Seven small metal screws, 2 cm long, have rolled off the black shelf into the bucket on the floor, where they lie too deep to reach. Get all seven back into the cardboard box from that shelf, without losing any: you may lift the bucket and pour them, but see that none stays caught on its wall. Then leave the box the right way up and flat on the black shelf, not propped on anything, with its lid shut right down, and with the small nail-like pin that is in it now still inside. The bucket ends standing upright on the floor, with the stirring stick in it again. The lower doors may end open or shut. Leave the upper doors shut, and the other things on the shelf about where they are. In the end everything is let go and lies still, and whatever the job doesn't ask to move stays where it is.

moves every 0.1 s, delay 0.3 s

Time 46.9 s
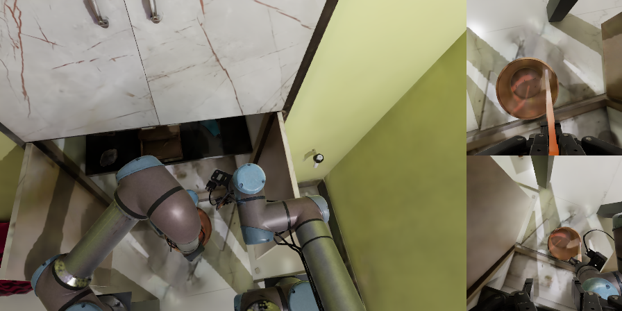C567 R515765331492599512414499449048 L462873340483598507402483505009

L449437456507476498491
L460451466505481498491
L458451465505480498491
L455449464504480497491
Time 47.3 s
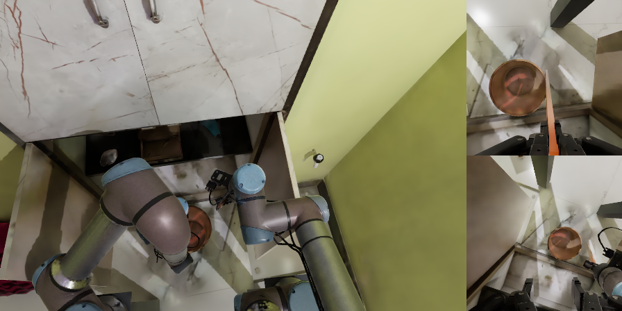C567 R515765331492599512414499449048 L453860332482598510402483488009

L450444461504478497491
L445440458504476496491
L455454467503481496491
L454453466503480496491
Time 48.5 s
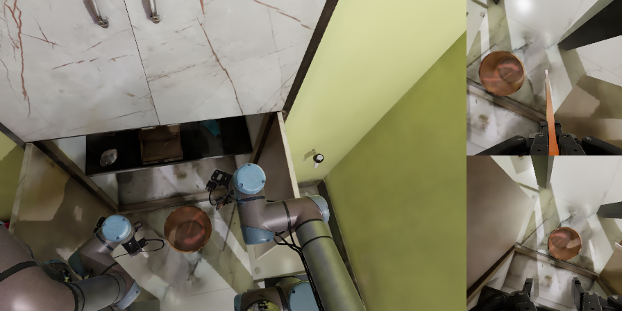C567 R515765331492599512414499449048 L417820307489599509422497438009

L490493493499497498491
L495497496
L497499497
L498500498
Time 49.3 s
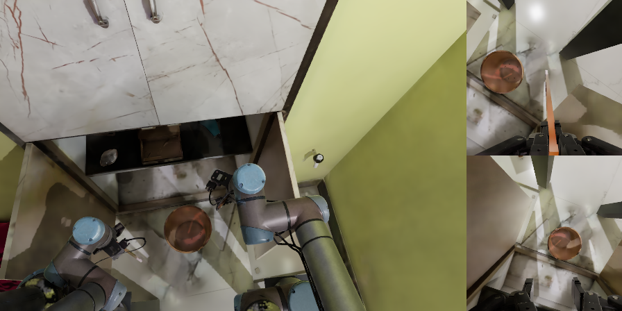C567 R515765331492599512414499449048 L408812302494600506429500429009

hold
R500502501499499499500
R497507504499498499500
R493516509497495497500
R488526514496492496500
R483539520495489495500
R478553523494486493500
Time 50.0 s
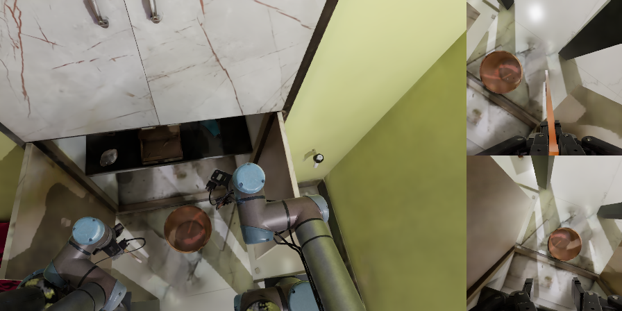C567 R515766331493599511414500449048 L408813301494600506429500429009

R473567524493483492500
R468581523491480491500
R465595519490478490500
R463607513490476489500
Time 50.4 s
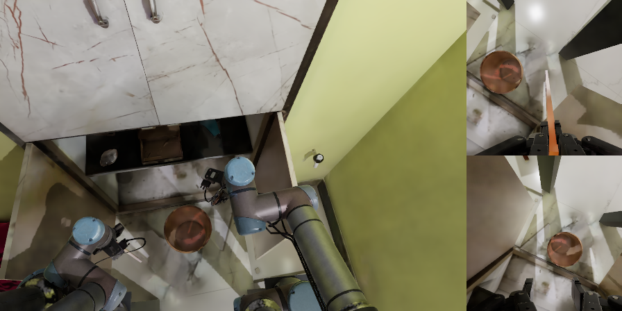C567 R512774335496600507419501442048 L408813301494600506429500429009

R462618505489475489500
R464627496489474488500
R473600494492480491500
R476603486492480491500
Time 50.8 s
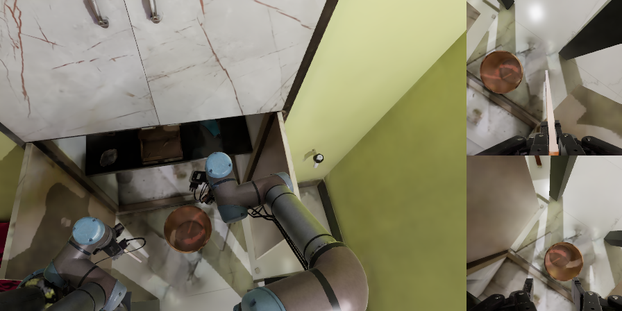C567 R504796340504600499430502428048 L408813301494600506429500429009

R480606478492480491500
R483615470492479490500
R487619462491478490500
R492616457492479490500
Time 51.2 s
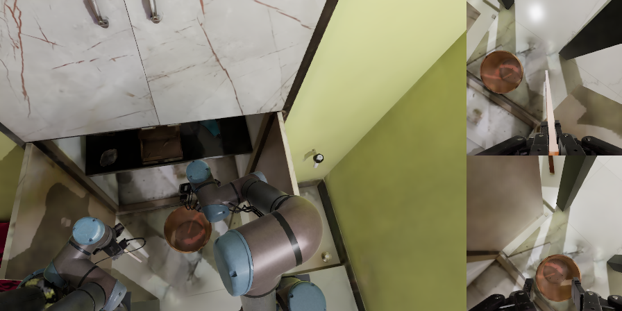C567 R496823339513599493445501417048 L408813302494600506429500429009

R497607456492481491500
R501593458493483492500
R503576463494486494500
R503555472496490495500
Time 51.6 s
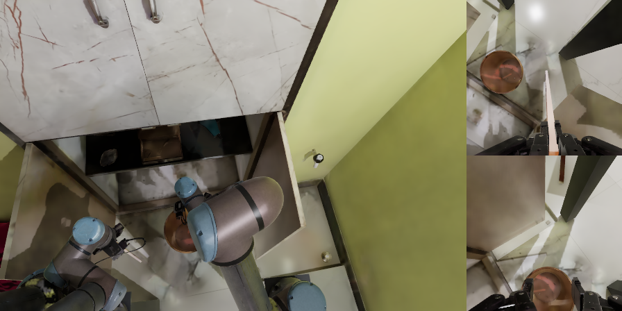C567 R493850331523597489460499408048 L408813301494600506429500429009

R503535481498493497500
R502520489499496498500
R501511494
R500505497
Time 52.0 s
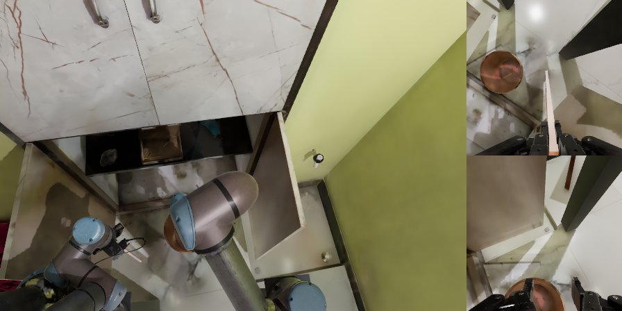C567 R493869322530595487472496404048 L408813301494600506429500429009

R500503499
hold
R497505501
R491517506501498502500
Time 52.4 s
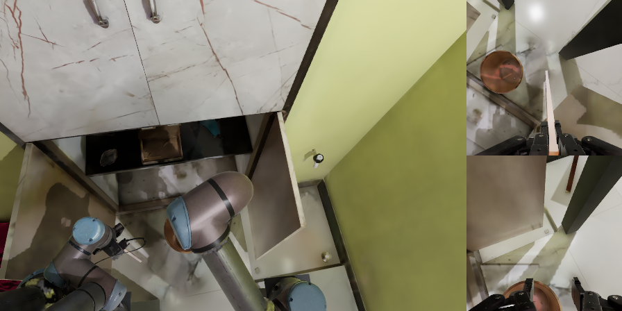C567 R494873320531594487474496404048 L408813301494600506429500429009

R481535511502495504500
R470558517503491507500
R461582519505488509500
R454604518506484511500
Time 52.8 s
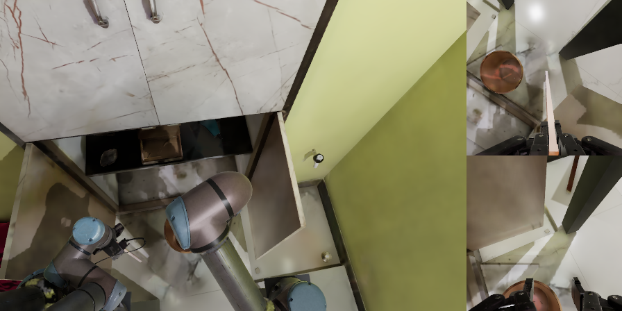C567 R493875321531594488475496403048 L408813301494600506429500429009

R452623513507482513500
R463599508506485511500
R466608500506484511500
R471616490507482512500
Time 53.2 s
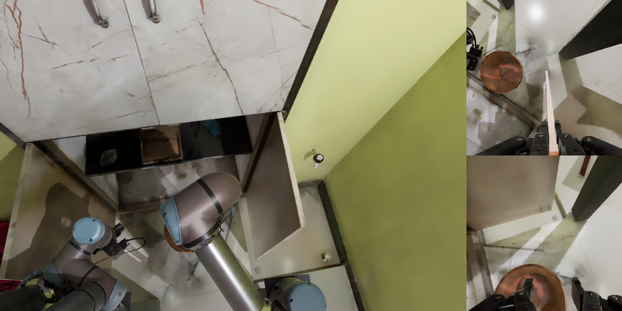C567 R484893325525597494484498401048 L408813301494600506429500429009

R475627479508480513500
R482602480507484510500
R488602472507483510500
R495598465508483510500
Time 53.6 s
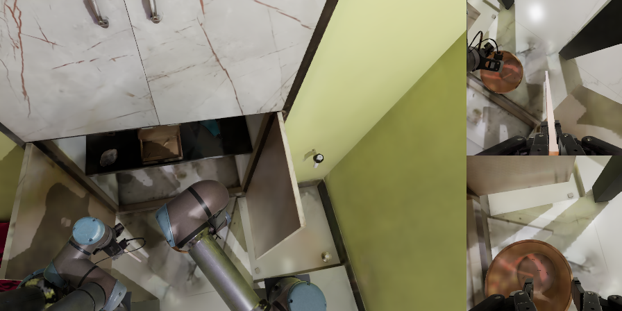C567 R475920326516599502498503400048 L408813301494600506429500429009

R501597458508483510500
R506591455508484510500
R509576458507486509500
R509556466505489507500
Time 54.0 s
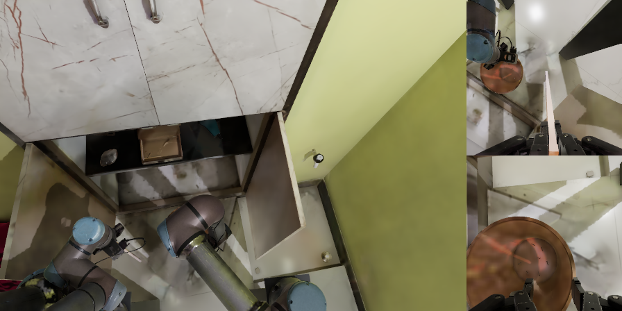C567 R472946320506599510513509401048 L408813301494600506429500429009

R507535477503493504500
R504520486502496502500
R502510493
R501504497
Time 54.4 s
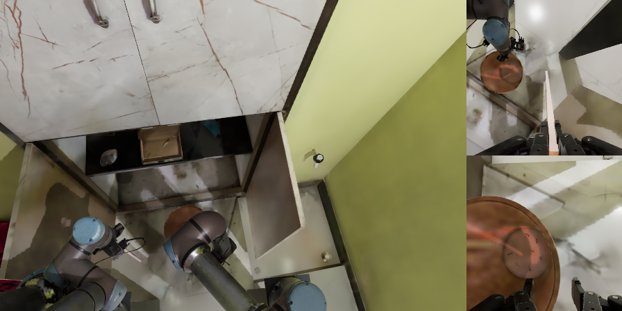C567 R473965310497599516523517404048 L408813301494600506429500429009

hold
hold
hold
hold
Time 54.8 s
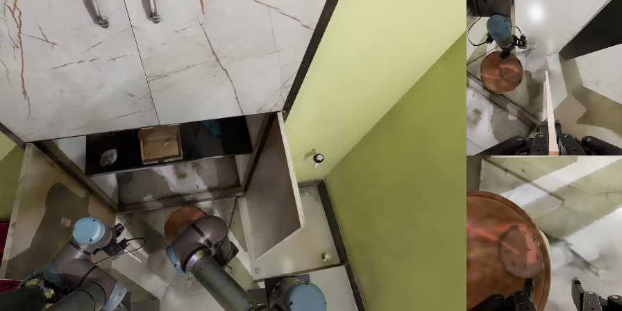C567 R474969307496598517526518405048 L408813301494600506429500429009

R499506502
R498520505
R498539508
R498556511
R499566513
R500565512
R501554509
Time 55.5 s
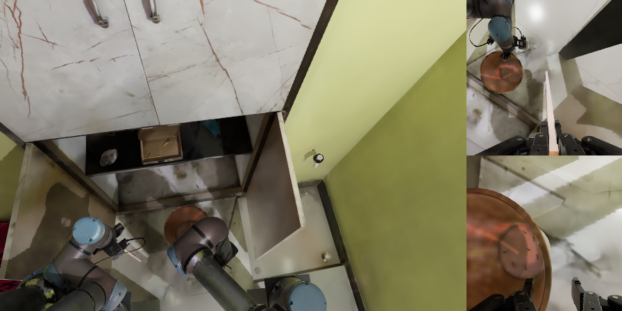C567 R474973308496598518526518405048 L408813301494600506429500429009

R501537506
R501522503
R501511501
R501505501
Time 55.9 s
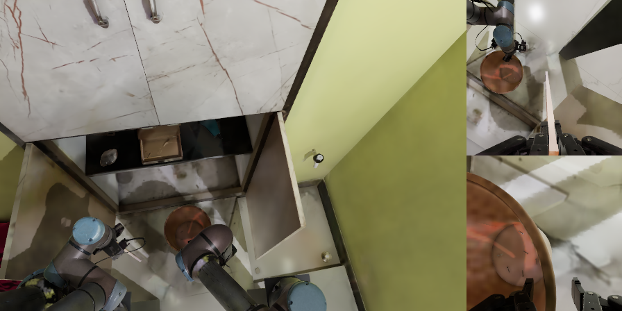C567 R473988311496598518526518405048 L408813301494600506429500429009

R501502500
hold
hold
R500500500499500500460
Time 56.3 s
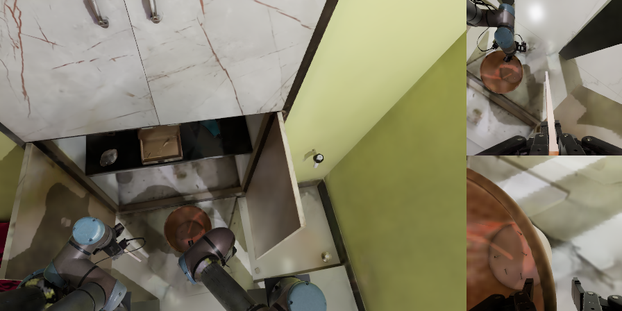C567 R473992311496598518526518405048 L408813301494600506429500429009

R500500500499500500460
R500499500500500500460
hold
R499499501500500500468
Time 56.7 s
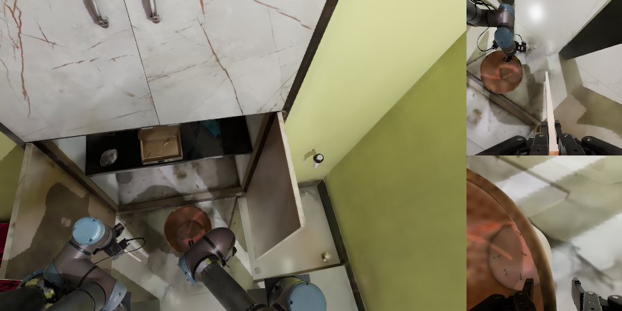C567 R474992311496598517526518405048 L408813301494600506429500429009

R499498501500500500483
R498498502500500501490
R498499502500500501490
R499499501500500501490
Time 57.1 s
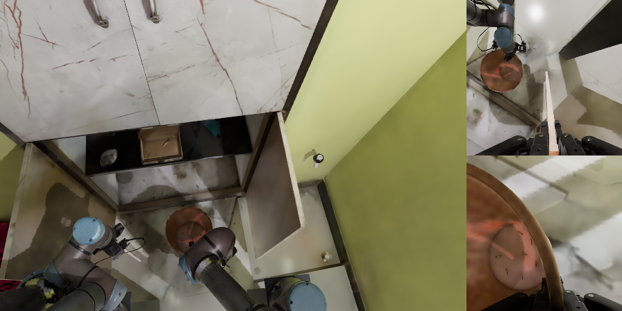C567 R474992311496598517526517405010 L408813301494600506429500429009

hold
hold
hold
hold
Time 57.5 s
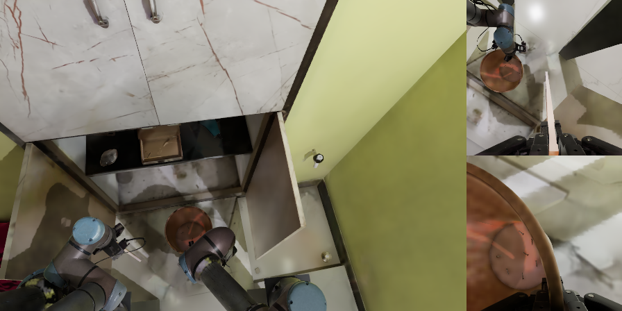C567 R474992311495598517526518405010 L408813301494600506429500429009

R500489500
R500478500
R500464500
R500453500
R499442501500501500490
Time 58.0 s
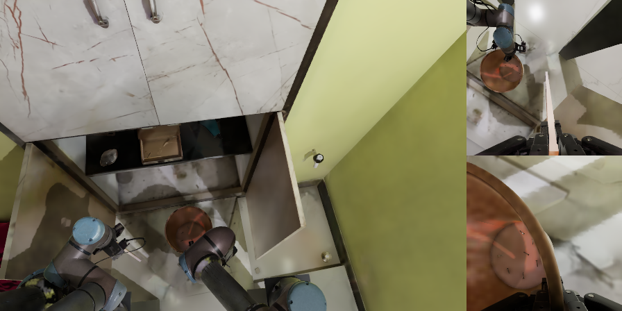C567 R474991311495598517526518405010 L408813301494600506429500429009

R498434502499502500490
R496423504496506502490
R494414506493510503490
R491408509490515505490
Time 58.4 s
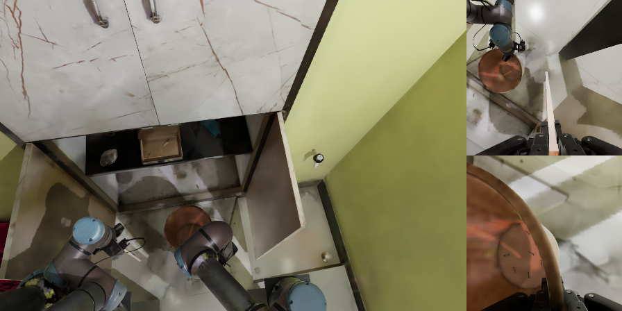C567 R474981311495598517525517405010 L408813301494600506429500429009

R492428507491513504490
R490426509490515505490
R489425510488518505490
R487418512485521506490
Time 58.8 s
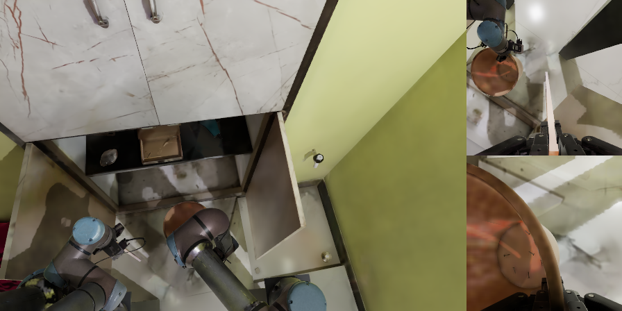C567 R472962313494599512518513403010 L408813301494600506429500429009

R485413514483524507490
R484411515482526507490
R487432511486520506490
R487432512486520506490
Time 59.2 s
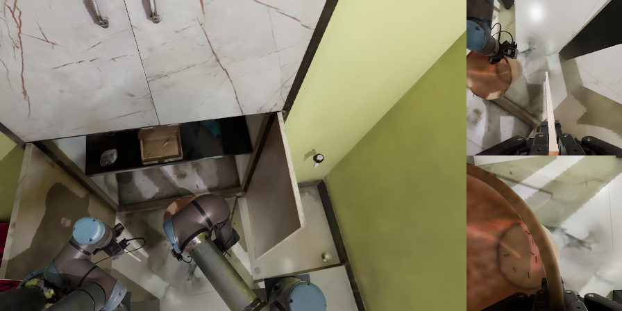C567 R469943315490599504504504400010 L408813301494600506429500429009

R486432512485521505490
R485426514484523506490
R483420515483525506490
R483416516482527507490
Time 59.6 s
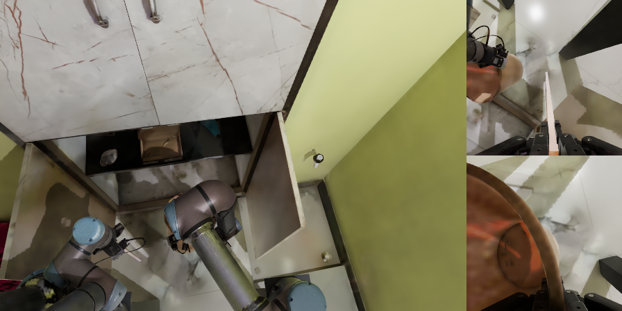C567 R466925319484599493485490402010 L408813301494600506429500429009

R482415517482527508490
R482414517482528509490
R481414517483528510490
R481414517484528511490
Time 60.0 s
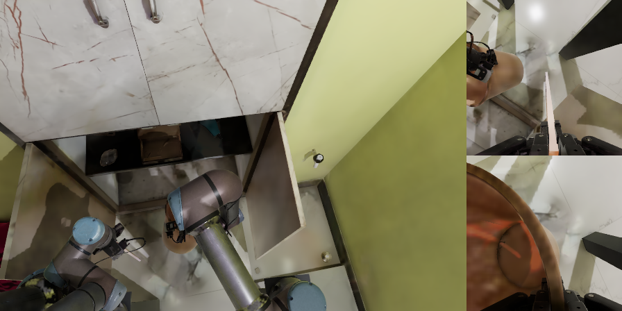C567 R462906322477596483466476409010 L408813301494600506429500429009

R480414518484528512490
R480413518485528513490
R480413518486527514490
R480413518487527515490
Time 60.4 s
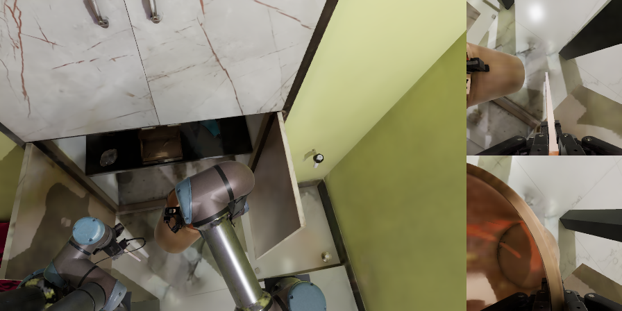C567 R457886327464590477449460424010 L408813301494600506429500429009

R480413518487527515490
R479414519487528515490
R479414519487528515490
R478414520487528515490
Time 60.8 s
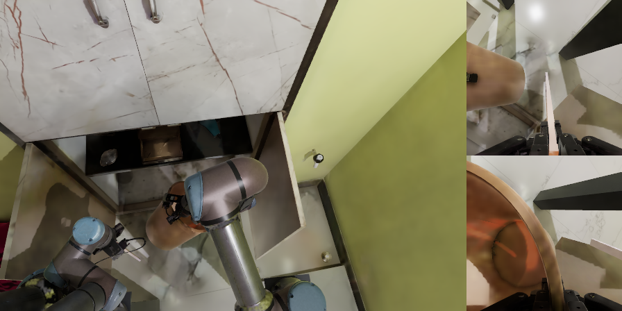C567 R452865331449583476439446442010 L408813301494600506429500429009

R478413520487528515490
R477413520487528515490
R477413520487528515490
R478413521487528515490
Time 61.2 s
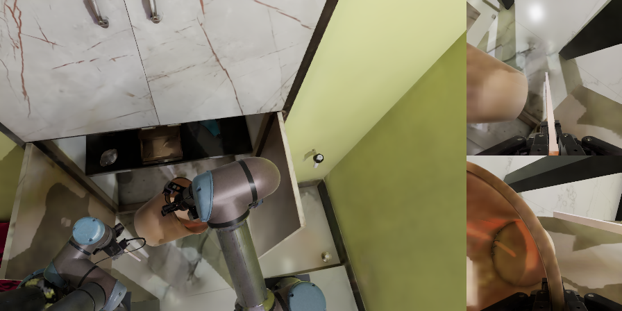C567 R447844336434573482435433464010 L408813301494600506429500429009

R479413522487528515490
R481415524488527516490
R483417525488527516490
R487420528489527517490
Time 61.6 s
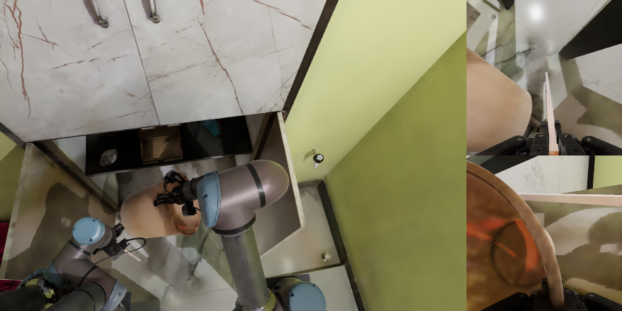C567 R441823341422563492438422487010 L408813301494600506429500429009

R489423530490527518490
R491429535492527519490
R493435539494527519490
R493444543497527518490
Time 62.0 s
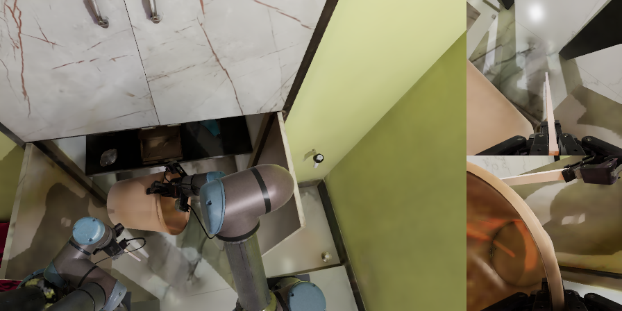C567 R437803348415552506449415508010 L408813301494600506429500429009

R493452544498526517490
R494467533499520513490
R496478524499514509490
R497487515500509506490
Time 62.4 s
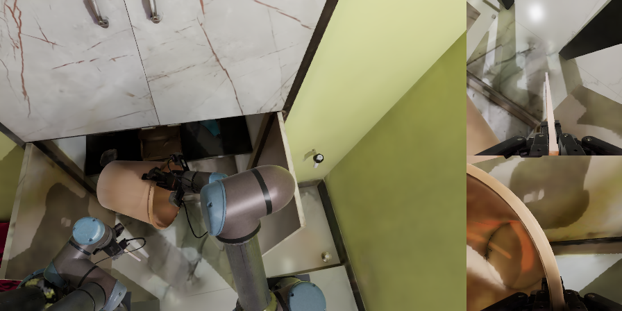C567 R435787357411539524466409523010 L408813301494600506429500429009

R498493509500505503490
R498497506500503502490
R498498504
R498499504500502501490
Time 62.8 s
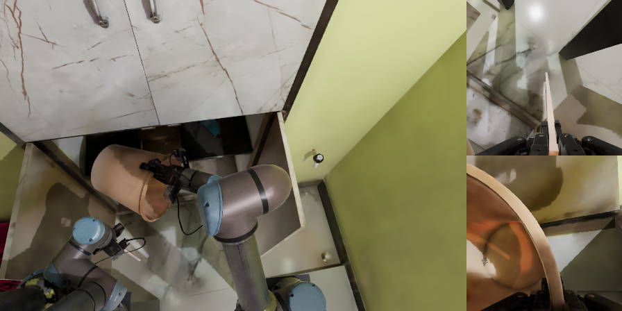C567 R435781364412532536477406527010 L408813301494600506429500429009

R498499503
R498499504500502501490
R498499503
R498499504500502501490
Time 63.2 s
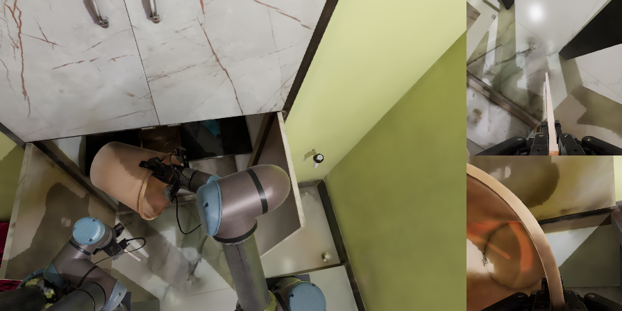C567 R434780365413530538479406527010 L408813301494600506429500429009

R498500503
R498500502
hold
hold
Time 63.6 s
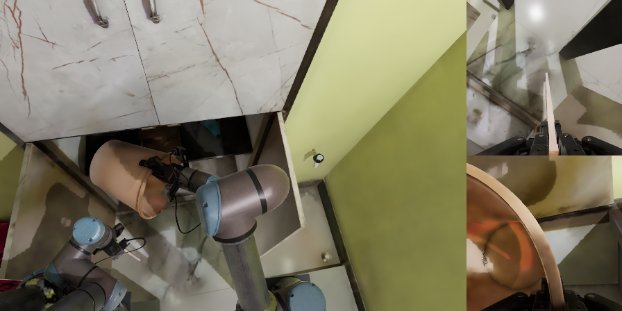C567 R434779366413530539480406527010 L408813301494600506429500429009

hold
hold
hold
hold
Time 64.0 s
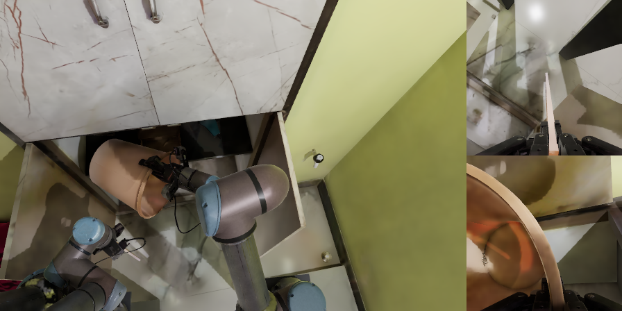C567 R434779366413529540481406528010 L408813301494600506429500429009

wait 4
R499500505
R495501517500500502490
R489501536500500504490
R483502557500499506490
R478502577500499507490
R475501591500498508490
R475501599500497509490
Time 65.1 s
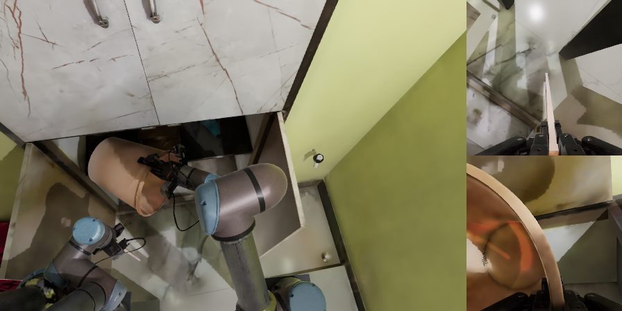C567 R432779370413528540482406528010 L408813301494600506429500429009

R478499601501497509490
R481499596501497509490
R486498586501497508490
R490498571501497506490
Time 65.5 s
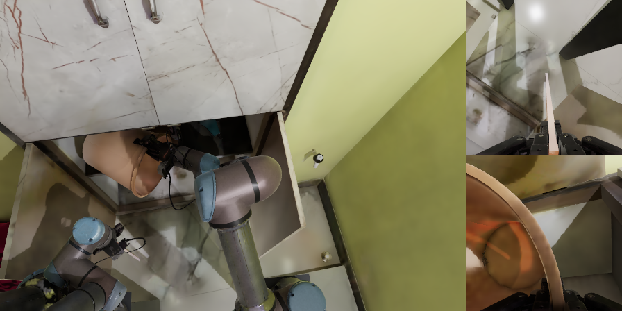C567 R426780390410522538488405527010 L408813301494600506429500429009

R494498553500498505490
R497498534500498503490
R499499520
R500500510
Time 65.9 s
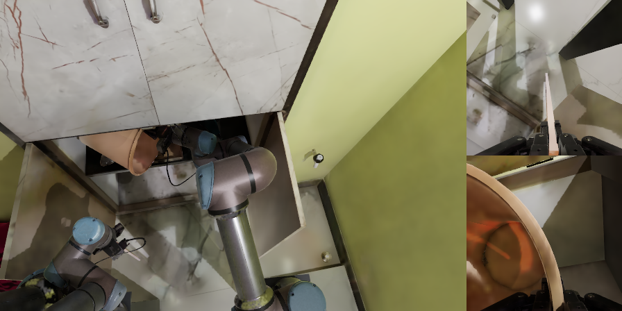C567 R422779411408516536494404526010 L408813301494600506429500429009

R500500505
R501500503
hold
hold
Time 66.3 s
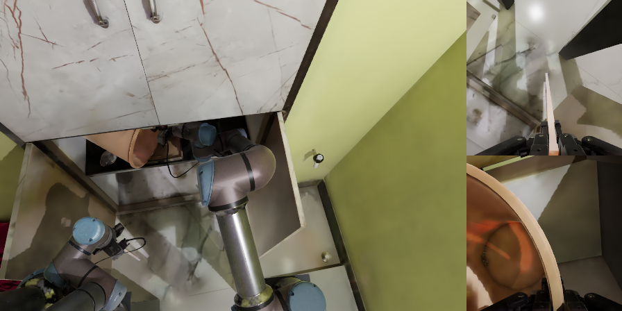C567 R421779417407514535495404526010 L408813301494600506429500429009

hold
hold
hold
hold
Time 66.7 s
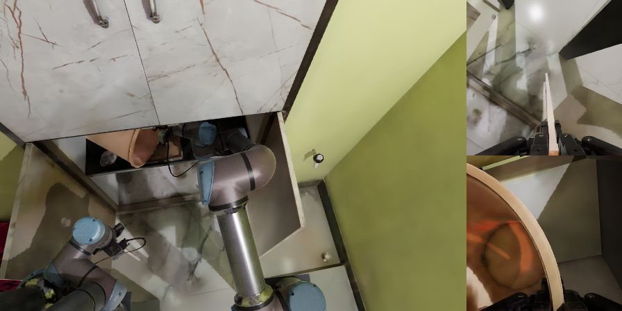C567 R421779418407514535496404526010 L408813301494600506429500429009

R499499501502500500490
R499499502504500501490
R499498502506501501490
R499497503508501501490
R500497501509501501490
R501497499509501502490
R501498497509502502490
R502498496509502502490
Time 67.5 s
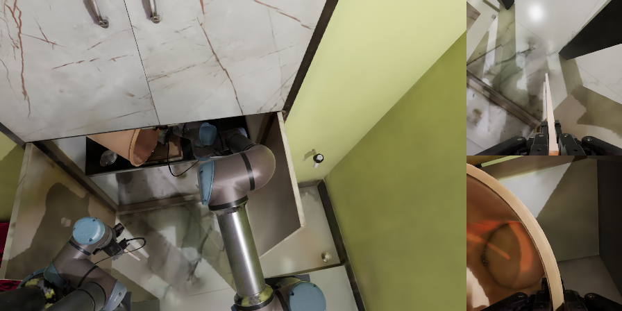C567 R422779419407512536496403522010 L408813301494600506429500429009

R503498495509503502490
R503499494509503501490
R504499494509503501490
R505500493508503501490
